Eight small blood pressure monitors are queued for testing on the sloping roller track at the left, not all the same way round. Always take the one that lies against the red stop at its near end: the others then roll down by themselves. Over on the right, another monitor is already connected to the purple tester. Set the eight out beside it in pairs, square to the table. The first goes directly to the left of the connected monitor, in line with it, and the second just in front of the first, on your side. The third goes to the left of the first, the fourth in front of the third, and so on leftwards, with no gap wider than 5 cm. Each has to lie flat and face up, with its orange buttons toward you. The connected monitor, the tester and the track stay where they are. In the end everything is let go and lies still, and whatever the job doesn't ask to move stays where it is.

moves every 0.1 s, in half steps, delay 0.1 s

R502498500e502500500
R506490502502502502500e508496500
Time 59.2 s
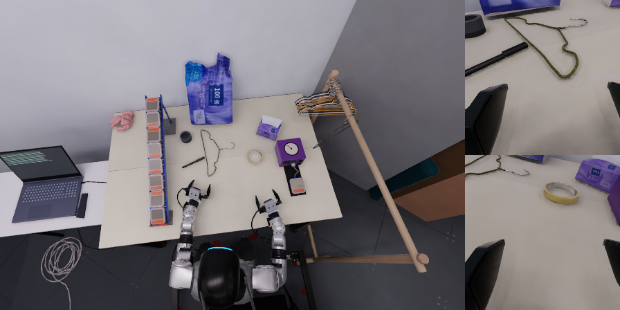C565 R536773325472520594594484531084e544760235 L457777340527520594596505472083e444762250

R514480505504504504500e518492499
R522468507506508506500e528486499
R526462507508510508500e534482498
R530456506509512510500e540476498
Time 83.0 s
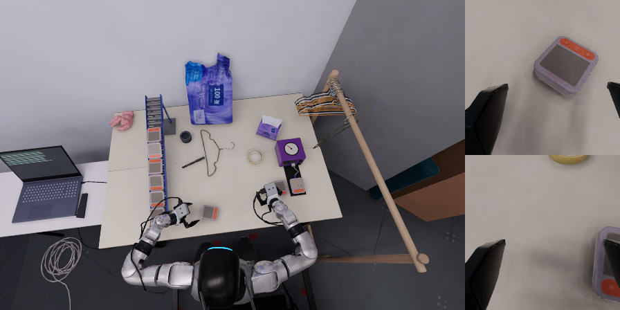C565 R530771327468564569591500542083e565729257 L450767300566561544557498418083e406725238

R357508448500430500500 L443454511508418500500
R359510445498432500500 L441452513510418499500
R361510443498432498500 L434458508506418504500
R363510443500432498500 L430470500502420504500
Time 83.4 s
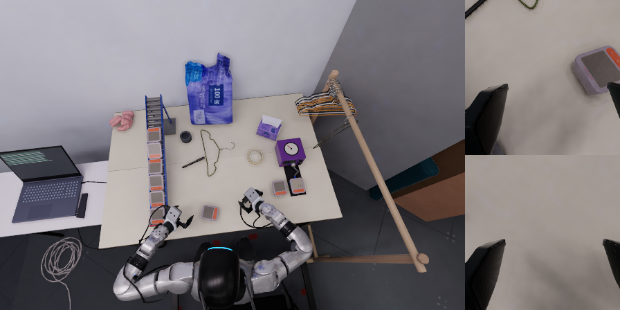C565 R508771320444563553569500572083e562730262 L440761301540559571587499451083e406719228

R367512443500432498500 L429482492500420504500
R369514443498434496500 L415494487510426501500
R371514445498438496500 L403502481520432501500
R383516450500456496500 L387516482536458502500
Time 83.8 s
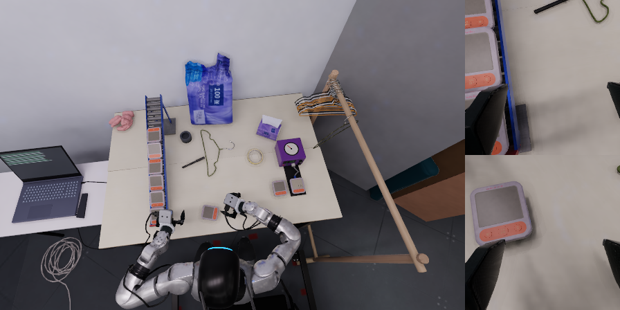C565 R483771310427563527534500594083e552733271 L428757300503554584600499497083e408724221

R393514456500470496500 L385528484547482510500
R424510468500484496500 L403532483533496514500
R449508481500494498500 L433530486515504515500
R475506489 L467518488503506510500
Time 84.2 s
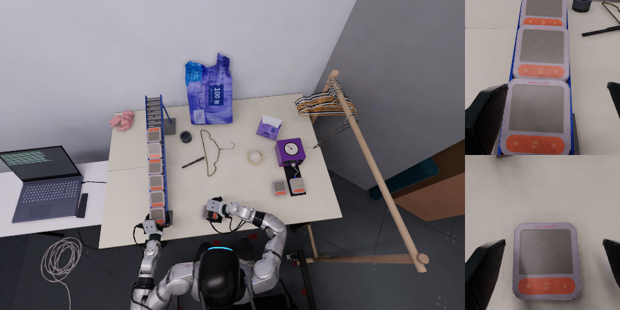C565 R465773304425564513518500598083e540735277 L409761298490532594599498511083e417734210

R485502491 L483512489498502506500
R494500494 L498508492496500506500
R492500492 L498506492496500506500
R492500492 L498508492496500504500
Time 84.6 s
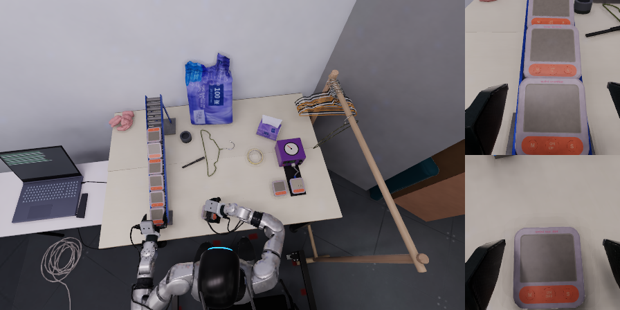C565 R464773304425564514518500598083e538735278 L407761298490531595599499511083e417734209

R492500492 L500508492
R494498492 L498506494
R496498496 L500504494
R496498498 L500502496
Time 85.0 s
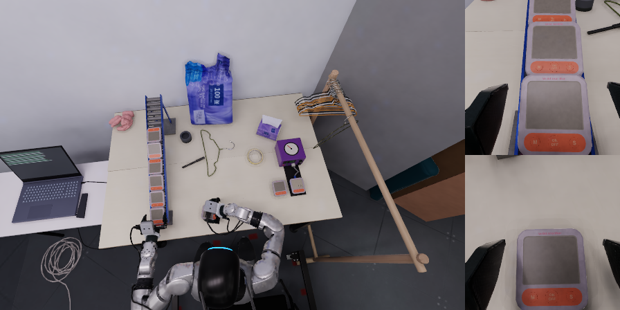C565 R463773303424564513517500599083e538736278 L407762297490532594599501511083e417734209

R498500500
hold
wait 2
R498516500500498500500 L500516500500502502500
R496532500 L498532498
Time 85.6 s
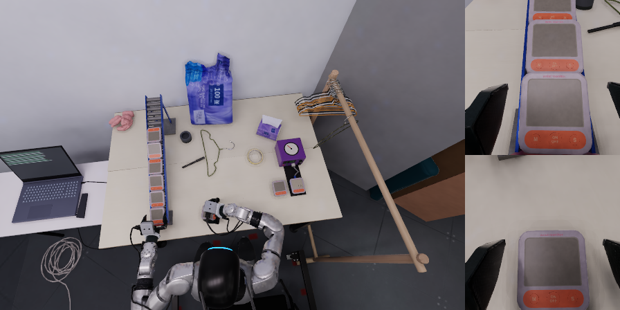C565 R463774303424564513517500599083e538736278 L407762297490532594599501510083e417735209

R496546500 L496546502
R500552498 L496548508498502500500
R502540500 L498540508
R500528500 L500530504
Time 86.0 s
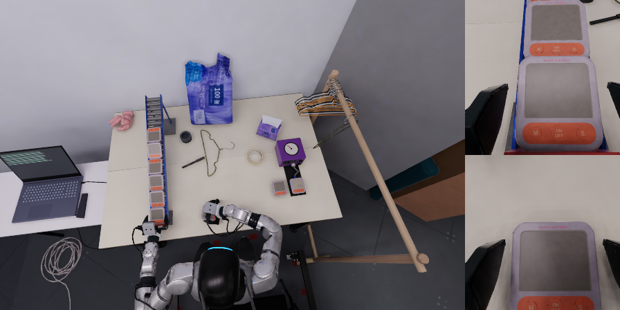C565 R463781303424564512516500599083e536739276 L406769298491532594600501510083e418738210

R500518498 L500520502
R500516496 L500514504
R500510496500498500475 L500506504500502500475
R500506496500498500475 L500504502500500500475
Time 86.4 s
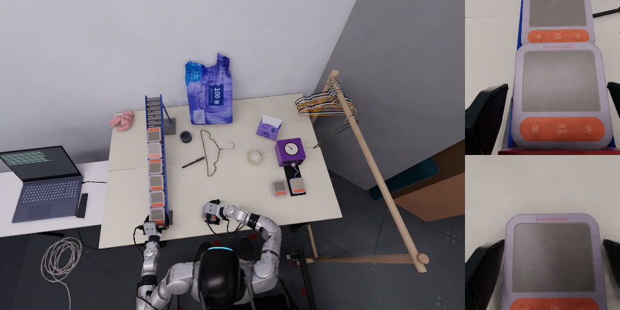C565 R463784303424564513516500599077e536740276 L406772298491533594600502509077e419740212

R500504496500498500486 L500502502500500500487
R500504496500498500489 L500502502500500500488
R500504496500500500489 L500502502500500500488
R500504496498500500489 L500502502500500500488
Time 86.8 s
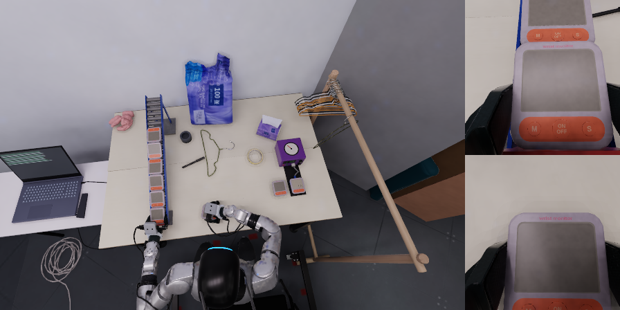C565 R463784303424564512515499599070e536740276 L406772298491533594600501509070e419740212

R500504496
R502504496
R502504496
R502504496
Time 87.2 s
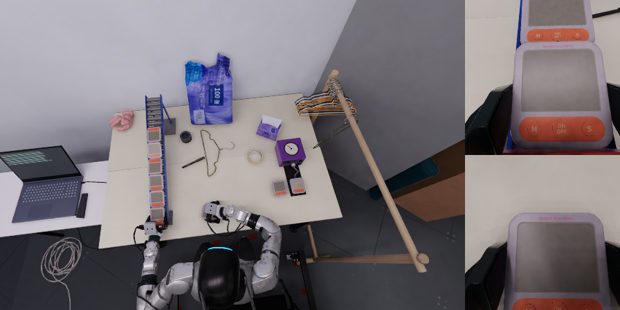C565 R463784303424564512515499599070e536740276 L406772298491532594600501509070e418740212

R500486496 L502494500488500499490
R500468496 L502486500476500497490
R512442499498506500490 L502468498458500494490
R518418507502512502490 L504452494448500493490
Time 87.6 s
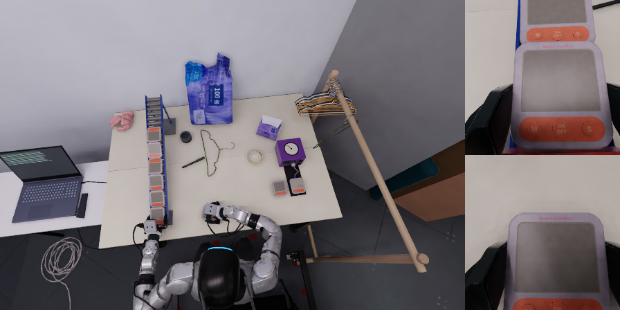C565 R463782302425565512516500599070e537739276 L406772298491543590600503508070e416736213

R553432509500528502490 L510438491466500494490
R579452510500542502490 L514430491488498493490
R609472514500560504490 L532442500
R621478516502570504490 L553454511
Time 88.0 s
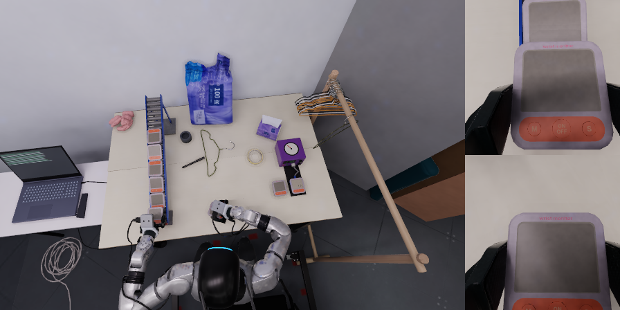C565 R478774304432566531541500591070e549737270 L408761296491559580600503509070e410725217

R631478519504576504490 L591478525
R631476523506578504490 L616492534
R634476525506578504490 L624512541498504496490
R634476527506580504490 L614528538494502496490
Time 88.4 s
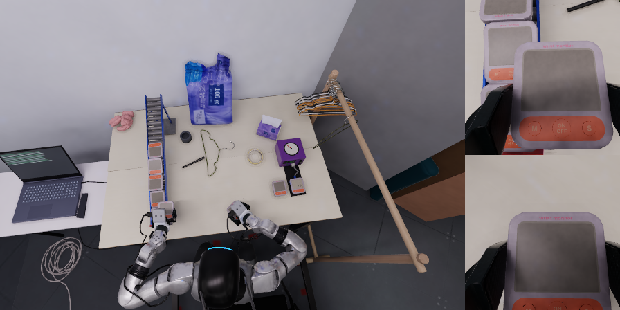C565 R504774307455567559579499561070e561737256 L426757304493555583600503506070e408727228

R640478527506580504490 L605542544490500497490
R642478526506578504490 L605554546488500497490
R650480528506558502490 L603566553484500501490e568592619
R654480530506538502490 L603568557486502507490
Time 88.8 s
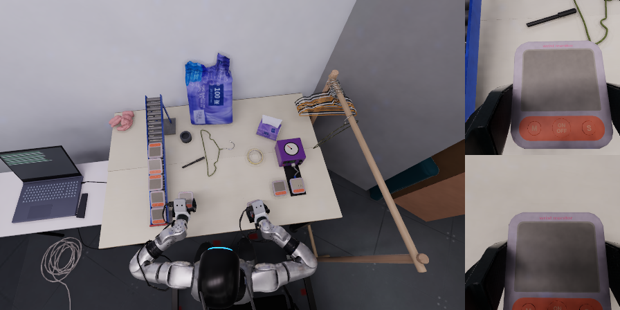C565 R529773309485566573598500521070e568732245 L448761315498556583600497505070e413737249

R656484530506520502490 L600554567493502510490
R648480530508508504490 L596546573497502510490
R618492528510504499490 L584544568498500508490
R589504525508502498490 L571546560500498508490
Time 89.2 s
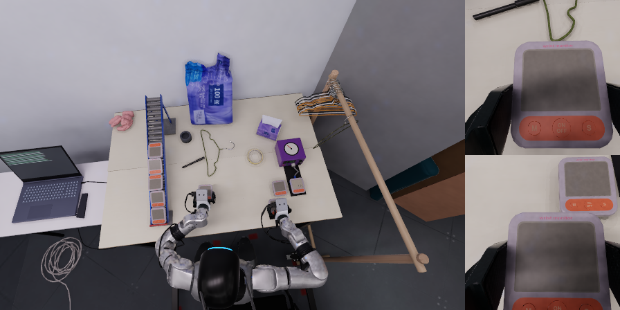C565 R554773312491566574599501512070e571725239 L467770327498560580600499503070e429748264

R549526517506500498490 L544544544502498506490
R530544508 L526540531504500504490
R514542503 L509528520506500504490
R514530501 L509520514
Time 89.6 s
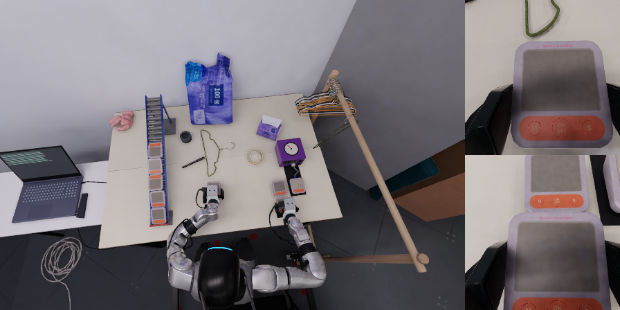C565 R559781314490565575599502512070e571728238 L472780332496560580600502504070e437750268

R512516503 L507510510
R510508503 L506502508
R508504504 L508496508
R508504504 L508496508
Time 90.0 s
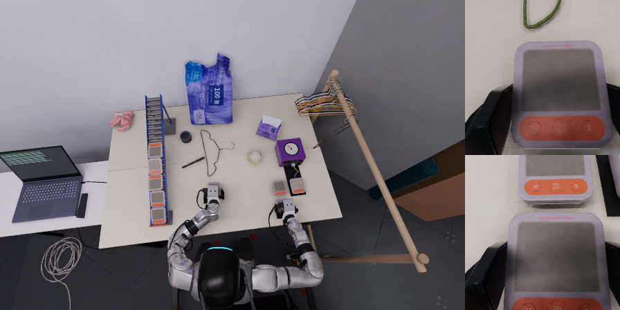C565 R559784314490565575599501512070e570731239 L472783332495560580600503504070e438751268

R506500506502500498514 L506492506504502498514
R504498504502500498514 L504490504504502498514
R504498502500500498510 L506490504504502500510
R506496500 L506488506
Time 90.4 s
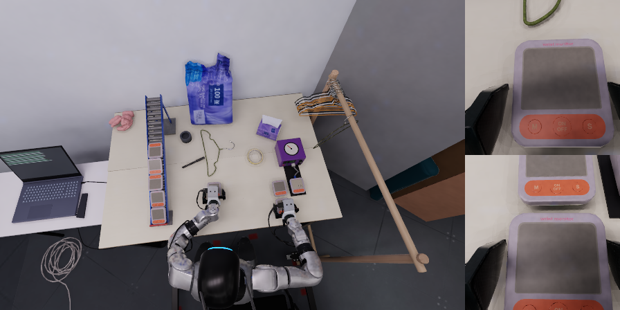C565 R559784314490564576599501512082e569732239 L472784332495560580600503504082e438751267

R506496500 L506488506
R506498500 L508488506
R508498500 L508488506
R508498500 L508488506
R506498500 L506490504
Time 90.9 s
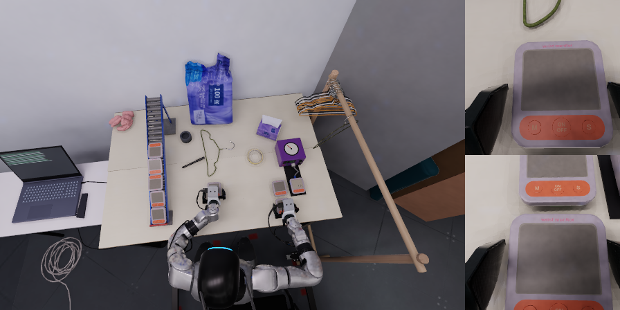C565 R559784314490564576599500513083e569732239 L472783332496559581600503504083e438751267

R504498500 L504494502
hold
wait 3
R500482500 L500482500
R500464500 L500466500
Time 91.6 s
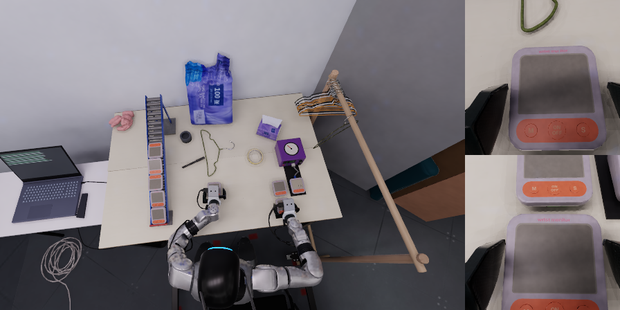C565 R560783314491565576599499512083e570730239 L473781333496558581600503504083e438750268

R488448503 L492448492
R474442505 L479440485
R433456514 L450440459
R397472522500502504500 L425446438
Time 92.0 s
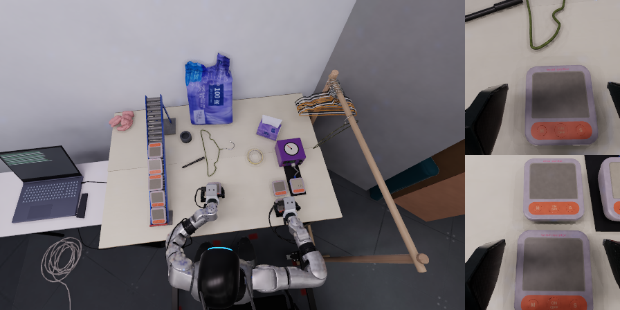C565 R557774315492564576599498512083e570728241 L469771331495557582600503504083e432748266

R361490527500502504500 L401452417498498496500
R351506520496504500500 L399452409
R345512520494504498500 L395450407500498494500
R347512520494504496500 L397448411502500494500
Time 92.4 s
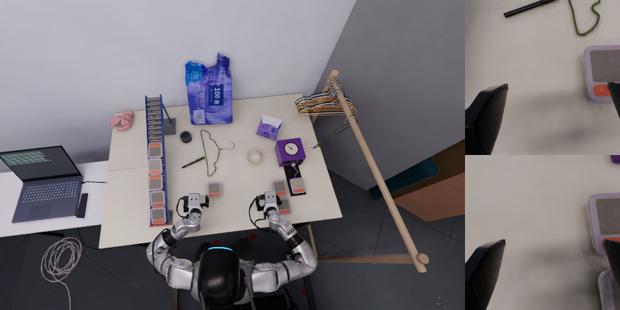C565 R534771322492562578600501509083e564736250 L450765317492559580600505506083e418742255

R349514520494504496500 L408452425504500494500
R353514524496504494500 L417452442508500494500e469418371
R353510526498504494500 L412458459512500493500e499450372
R355508530500506492500 L390462466514498499500
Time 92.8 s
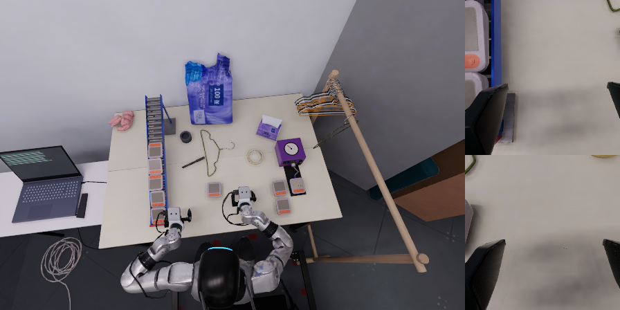C565 R505772326493564576600502507083e546745266 L433762300494562578600501507083e407728231

R361506529500506494500 L375482481514498507500
R365506529502504494500 L369508489511498509500
R403504523504502494500 L395522492504500508500
R431502516 L419524488498498506500
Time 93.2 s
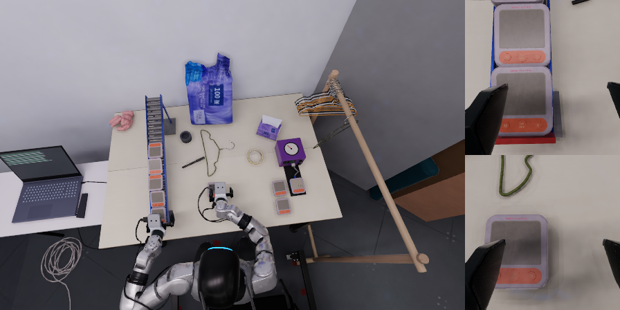C565 R478774332497565576600501504083e522744274 L412761296493556582600500508083e411726215

R466498510 L453514490
R474494501 L474508491
R482490499504496500500 L485506491
R480486499504494500500 L487506491
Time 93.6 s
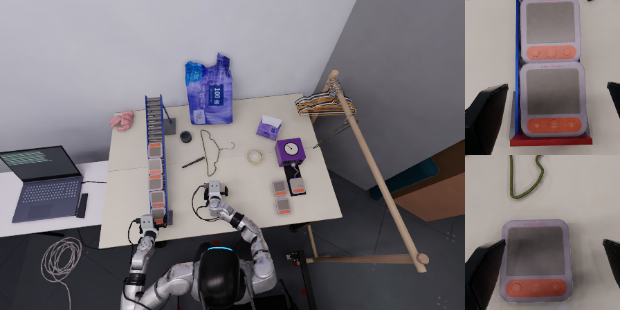C565 R477775334500566575600499501083e516742275 L408762296493556583600501507083e411726214

R478486497504494500500 L488504493
R476486497506492500500 L487506491
R484492497504494500500 L492502494
R490494499 L496502498
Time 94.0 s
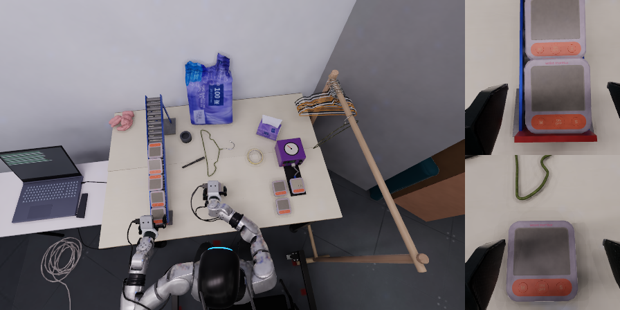C565 R474774333498565576600499503083e515742275 L407763295492557582600502509083e411726213

R494494500
R498496500
hold
hold
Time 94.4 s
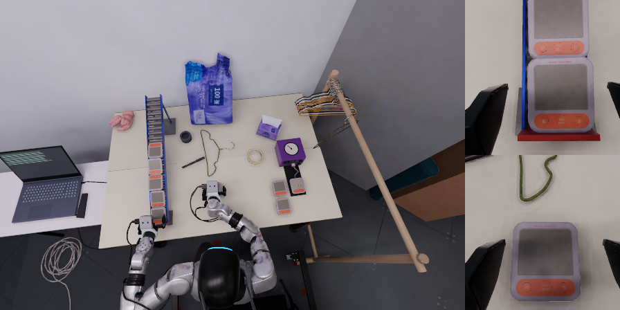C565 R474773333498564577600499504083e515742275 L406763295491557582600502509083e411726213

hold
hold
R496510500 L504508502512500499500
R492520498 L506514506524500501500
R492538498 L505524512538500506500
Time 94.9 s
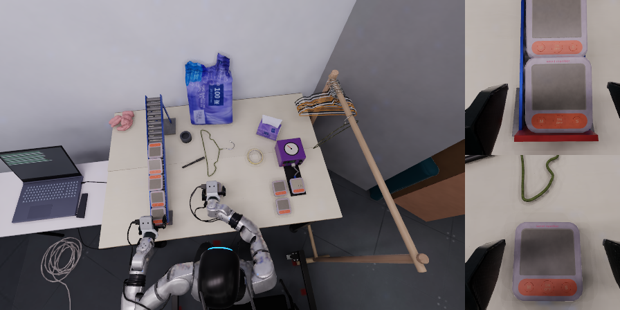C565 R473774333498564577600499504083e514742275 L407764295491552585600500510083e414730212

R494548498 L507530516548500507500
R500546498 L507536514534502508500
R502536500 L509536512514504507500
R502526500 L508526508502506504500
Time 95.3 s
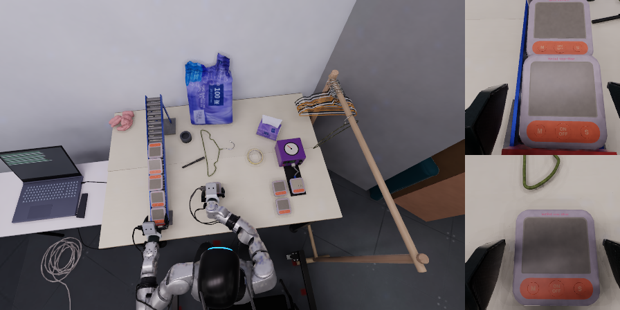C565 R472781333498564577600499504083e512743273 L407770298489533594599501511083e419740210

R502518498 L506520504
R502516498 L506512504
R500514496 L506512504
R502512496498502500475 L506506504500500500475
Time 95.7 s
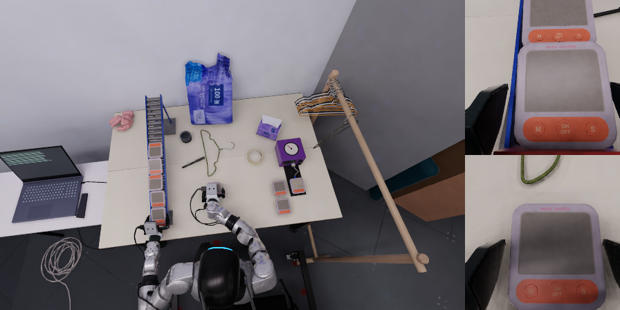C565 R472783333498564577600499504083e511743273 L407773299490533594600501510083e420741211

R500508496498500500475 L506504502500500500475
R500506496498500500486 L506500502500500500487
R500506496498500500489 L504500502500500500488
R500506498498500500489 L504500502500500500488
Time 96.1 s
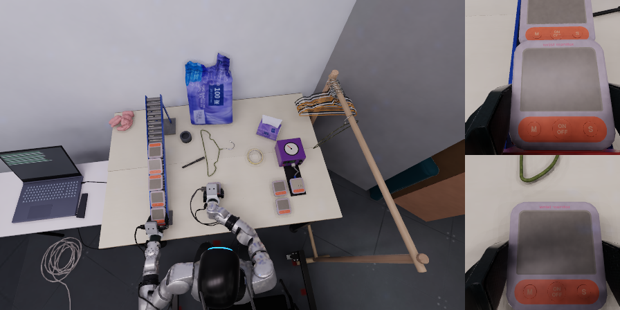C565 R472783333498564577600499503070e511744273 L407773299491533594600501510070e420742212

R500506498498500500489 L504500502500500500488
R500506498 L504500500
R500506498 L504500500
R500506498 L504500500
R500506498
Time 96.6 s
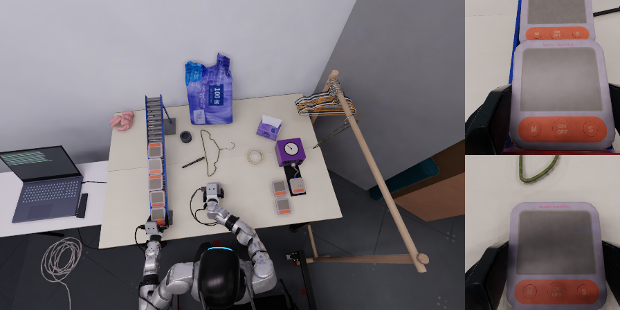C565 R472783333498564577600499503070e511743273 L407773299490533594599501510070e419741212

R502494498 L504490500486502499490
R502484498 L502480500472502498490
R514468497 L504454496458500494490
R526456499 L504434492454498492490
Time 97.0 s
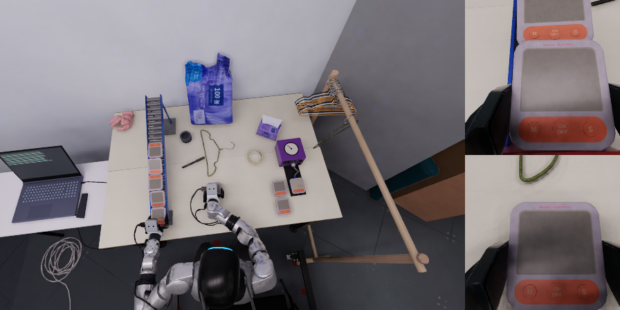C565 R473782333498564576600499504070e515744273 L407771298491548587600503509070e416736213

R558456499 L516428493470498494490
R578464498500496504490 L526436495488498493490
R602472499500494504490 L560456507
R604476496500490504490 L595470523
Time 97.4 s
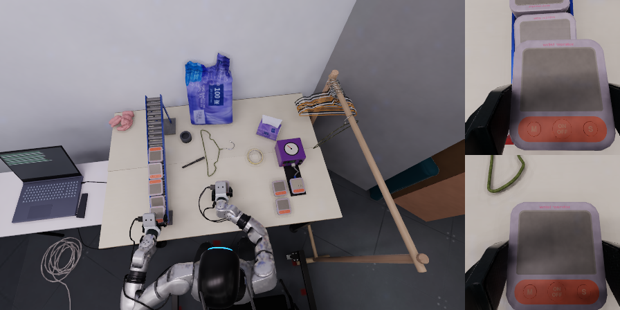C565 R489777333499565576600498503070e528745273 L412760297491559580600503510070e410728219

R608480498500490504490 L626496541502502498490
R608482500502490506490 L635520551498502496490
R612482502502490506490 L631540561494502496490
R612482502502492506490 L627560559488502499490
